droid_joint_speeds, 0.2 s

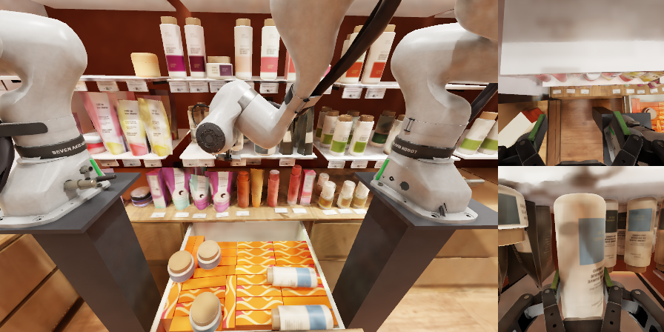R joints 136 53 -52 -121 -51 126 -35, 269 28 671, 98 -12 -17, 13 99 0, 57. L joints 27 -86 32 -157 15 97 39, 137 683 956, 49 -1 -87, 1 -100 2, 91. Camera -427 -3 851, 89 -3 -46, -2 -100 1

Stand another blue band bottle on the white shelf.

[-0.13, 0.06, -0.09, -0.03, -0.15, 0.20, 0.04, 0.81, 0.00, 0.00, 0.00, 0.00, 0.00, 0.00, 0.00, 0.00]
